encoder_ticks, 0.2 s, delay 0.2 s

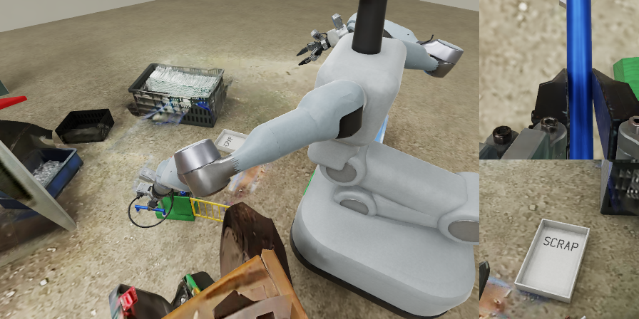R joints -133 51 109 123 51 -33 -52, 303 -437 543, 74 33 -58, 42 -91 1, 101. L joints -13 -38 90 -74 -128 8 -30, 590 421 183, 47 15 -87, 32 -95 1, 13. Camera -36 773 1090, 34 -62 -71, -88 -48 0
538,2627,3285,3446,2632,1672,1453,101,1897,1619,3069,1206,589,2137,1710,13

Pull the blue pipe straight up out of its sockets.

538,2627,3285,3446,2632,1672,1453,101,1923,1605,3075,1262,600,2140,1759,0
